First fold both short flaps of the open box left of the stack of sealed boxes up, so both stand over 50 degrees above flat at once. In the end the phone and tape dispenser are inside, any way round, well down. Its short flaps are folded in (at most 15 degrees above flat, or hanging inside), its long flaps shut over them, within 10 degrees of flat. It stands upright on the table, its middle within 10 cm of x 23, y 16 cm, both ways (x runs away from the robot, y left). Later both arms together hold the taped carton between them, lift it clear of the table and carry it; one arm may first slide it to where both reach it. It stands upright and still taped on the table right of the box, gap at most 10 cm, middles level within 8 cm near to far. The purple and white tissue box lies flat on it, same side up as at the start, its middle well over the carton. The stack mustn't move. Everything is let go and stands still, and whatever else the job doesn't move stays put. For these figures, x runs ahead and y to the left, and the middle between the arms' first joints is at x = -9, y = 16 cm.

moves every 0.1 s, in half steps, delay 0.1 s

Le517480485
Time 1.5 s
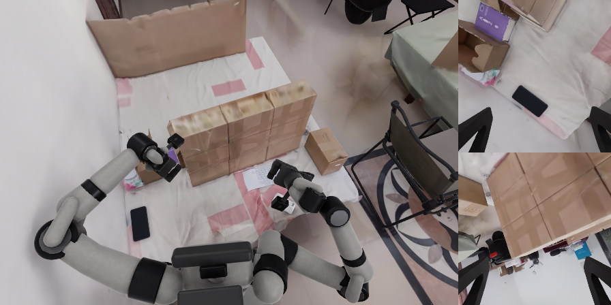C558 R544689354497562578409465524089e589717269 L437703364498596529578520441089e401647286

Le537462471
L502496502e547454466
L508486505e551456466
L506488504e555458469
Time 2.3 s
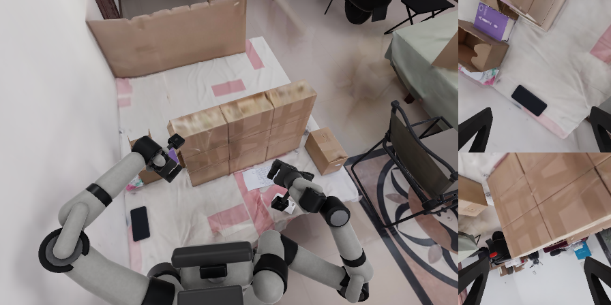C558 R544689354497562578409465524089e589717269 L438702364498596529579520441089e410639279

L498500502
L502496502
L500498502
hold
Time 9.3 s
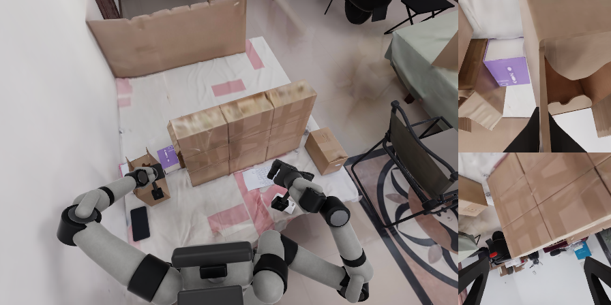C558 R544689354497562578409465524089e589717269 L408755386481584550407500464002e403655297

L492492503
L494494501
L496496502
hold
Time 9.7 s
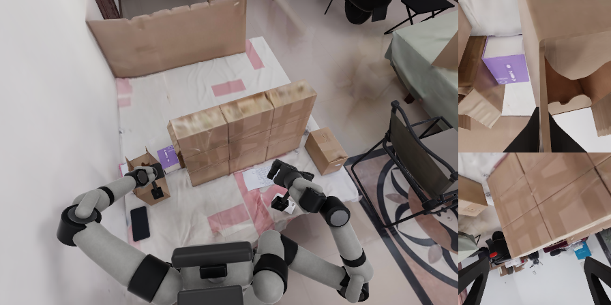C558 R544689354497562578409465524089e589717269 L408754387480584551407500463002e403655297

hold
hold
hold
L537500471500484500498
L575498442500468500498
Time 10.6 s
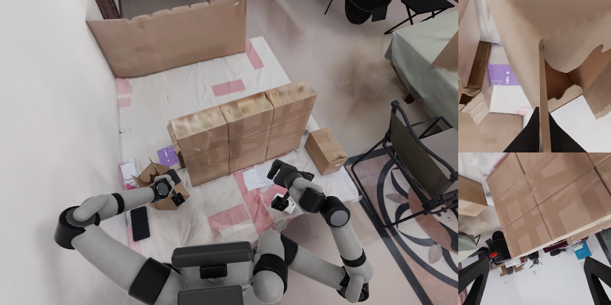C558 R544689354497562578409465524089e589717269 L428752372464582543425501434002e405653297

L592510436496464498498
L597512440496464498498
L589514447496460498498
L587516449496458498498
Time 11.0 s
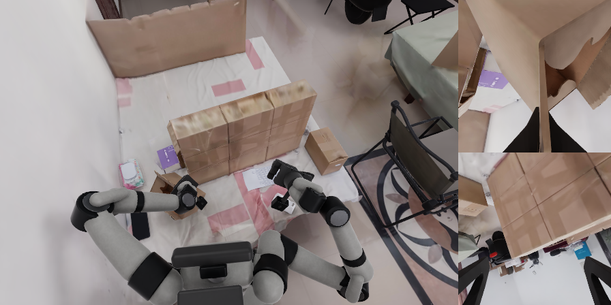C558 R544689354497562578409465524089e589717269 L444752361453583530449502414002e413656310

L584516453496458500498
L584518453496458500498
L582516459496456498498
L582516459496456498498
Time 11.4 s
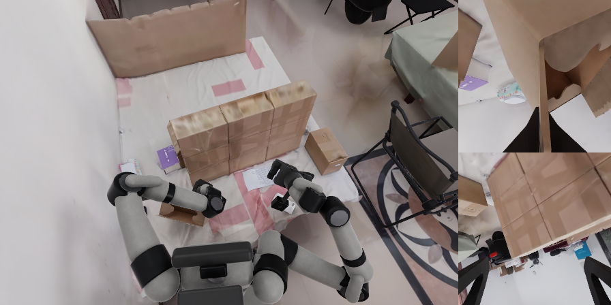C558 R544689354497562578409465524089e589717269 L459754352446584510483500401002e429662325

L579514473500460500498
L581512473502452500498e631492515
L581516497504464498498e616498508
L577526517502480496498e604502503
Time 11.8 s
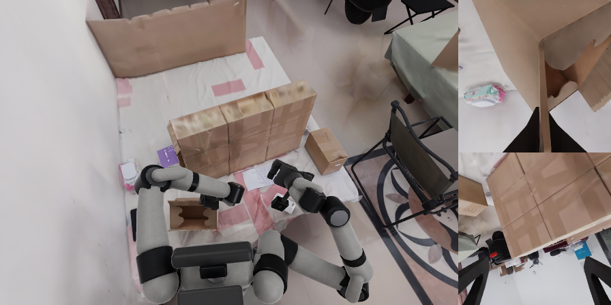C558 R544689354497562578409465524089e589717269 L467757349444583495508499400002e445663329

L549530542e572506498
Re500500500 L510520525e522512504
L504526520
L504532526
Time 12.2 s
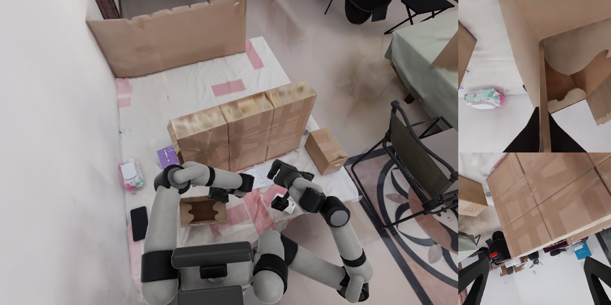C558 R544689354497562578409465524089e589717269 L472759358445583497510503401002e457663329

L503540538
L505542531494502499498
L504544528494502499498
L505530512496504498498
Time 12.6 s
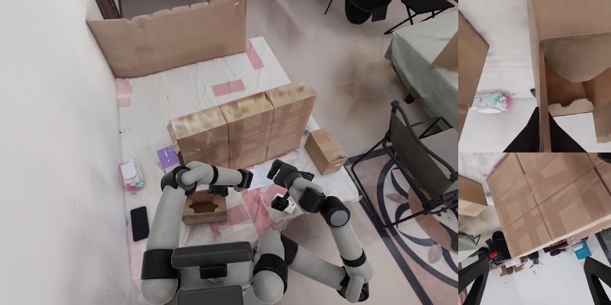C558 R544689354497562578409465524089e589717269 L472766367445583496510502401002e460666330

L502514502
L500508496498502500514
L502508496498502500512
L502508496498502500509
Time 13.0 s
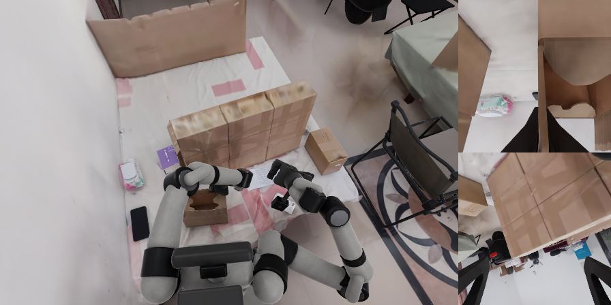C558 R544689354497562578409465524089e589717269 L472767367445584496510502401013e461668330

L502508496
L500504498
hold
L490502499502500482500
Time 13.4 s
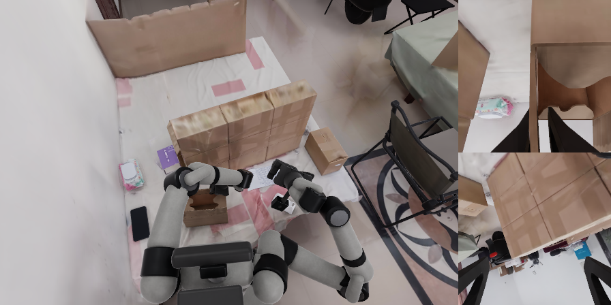C558 R544689354497562578409465524089e589717269 L472767367445584496509501400013e457667330

L482502498503500462500
L468498501504496454500e381464488
L462496503504494456500e388466474
L470492503506496458500
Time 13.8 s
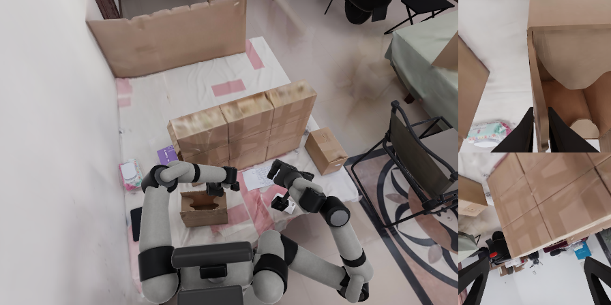C558 R544689354497562578409465524089e589717269 L470769366469595497507500400013e444664329

L472492504506498456500
L481490506504498474487
L487492507504496494487
L502496504
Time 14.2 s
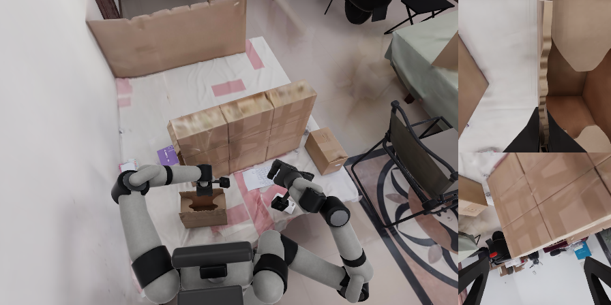C558 R544689354497562578409465524089e589717269 L466769366492600499509499400002e427661324

L502496502
L502496500
L526496502
L550496504
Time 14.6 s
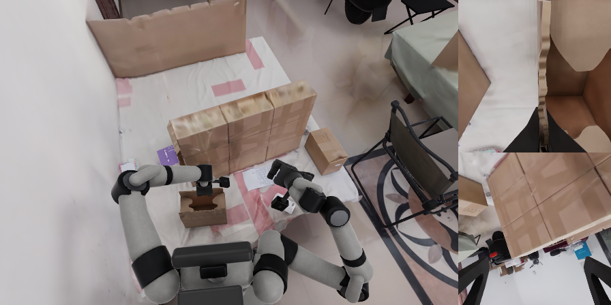C558 R544689354497562578409465524089e589717269 L466768366491600500509500400002e428661324

L570498508
L564502505
L560502505
L562500505
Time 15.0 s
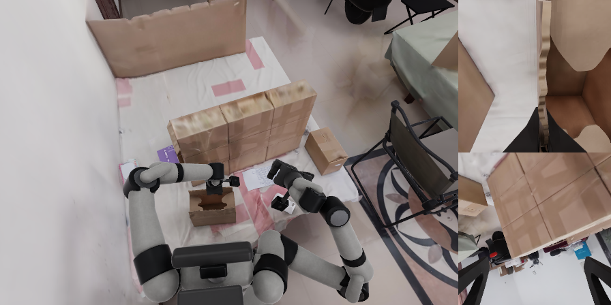C558 R544689354497562578409465524089e589717269 L478768367491600500509501400002e434663328

L540500505
L516502501
L500502502500500500518
L498500502500498500518
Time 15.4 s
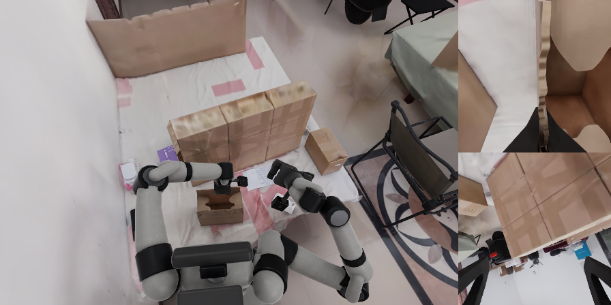C558 R544689354497562578409465524089e589717269 L485768368491600500508501400004e439665330

L498500502500498500514
hold
L498500504
hold
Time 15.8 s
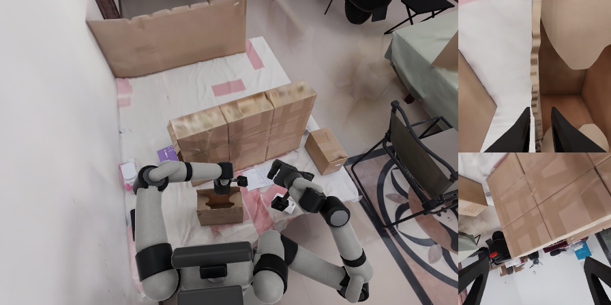C558 R544689354497562578409465524089e589717269 L485768368491600500508501400019e439665330

hold
L519482514500500500521
L536466527500500500521
L532468549500502498511
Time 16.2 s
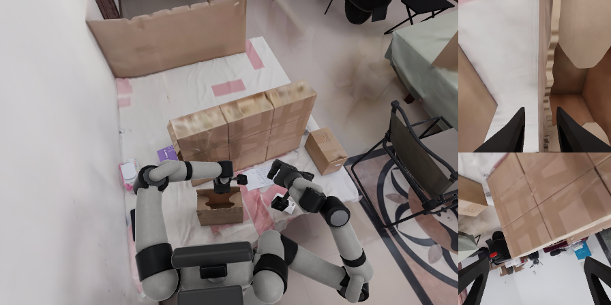C558 R544689354497562578409465524089e589717269 L487765371491600499510500401038e441665330

L515480561
L502462518
L503436466
L513452417
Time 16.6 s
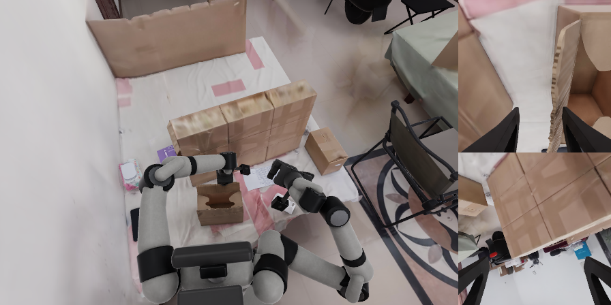C558 R544689354497562578409465524089e589717269 L488760375492600499509500400039e444662329

L510478405
L502522410
L501544436
L503542446
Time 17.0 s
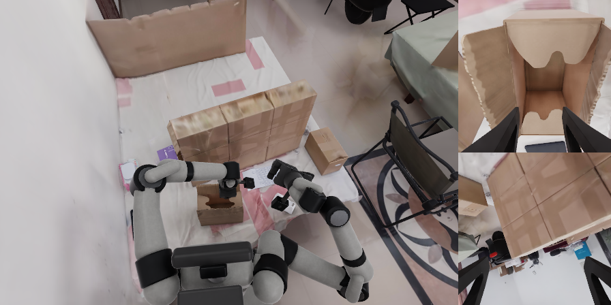C558 R544689354497562578409465524089e589717269 L491758359492600502509502400039e439659327

L501534436
L506514432
L504506428
L503464466
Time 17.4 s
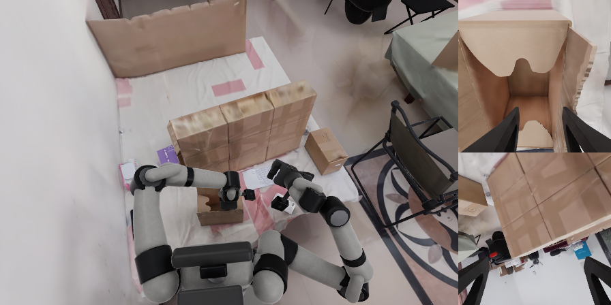C558 R544689354497562578409465524089e589717269 L492762347492600501509501400039e438662328

L497422512
L499428536511524489508
L498464524516550479508
L496492502512562475513
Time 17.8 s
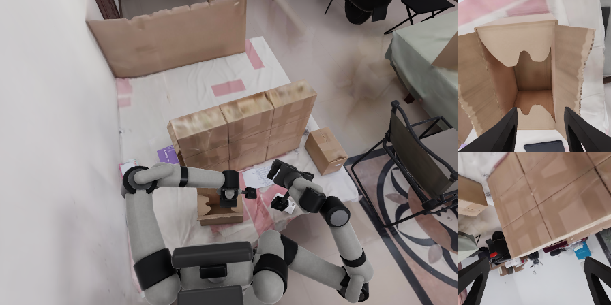C558 R544689354497562578409465524089e589717269 L493751348500600506490506401046e431655322

L495490508516564473510
L495488508518566471514
L495490508518566471510
L495492508518568471514
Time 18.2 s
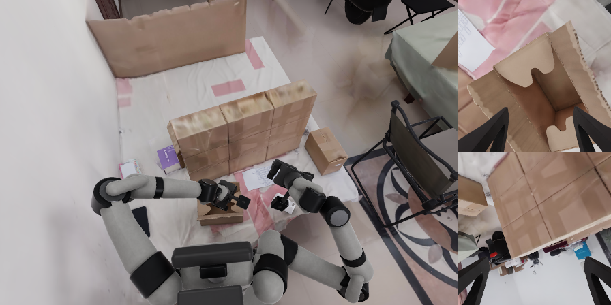C558 R544689354497562578409465524089e589717269 L494749351527595513448526418063e417653313

L497494508518568471510
L493498511516566473514
L495502510517566471510
L498504504510536483505
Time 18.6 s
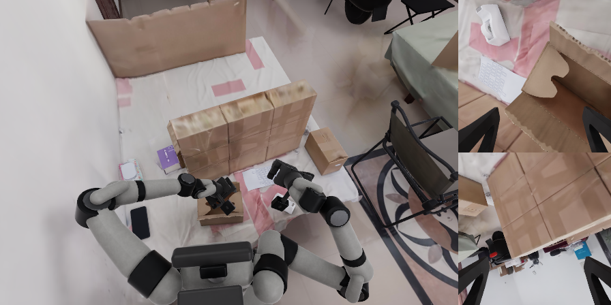C558 R544689354497562578409465524089e589717269 L494748353551586506423549458080e409656308

L498504500502508496500
L504498496
L504498494
L504498496
L504498496
L502498496
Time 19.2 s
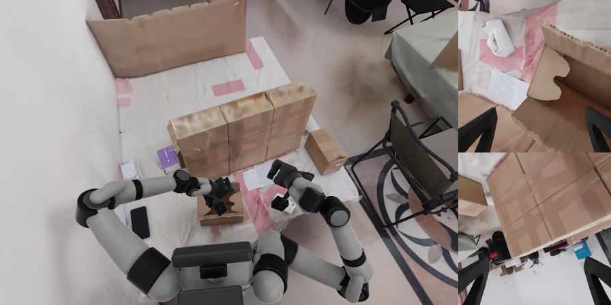C558 R544689354497562578409465524089e589717269 L494749353553584504423551461080e408658309

hold
hold
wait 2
L501508510507528487509
L504514520514556473509
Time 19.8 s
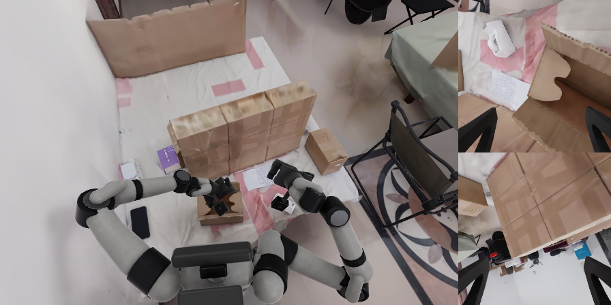C558 R544689354497562578409465524089e589717269 L494748353555583504422553465082e408659310

L502548520508536483506
L510572499498508496500
L517576487
L508576495
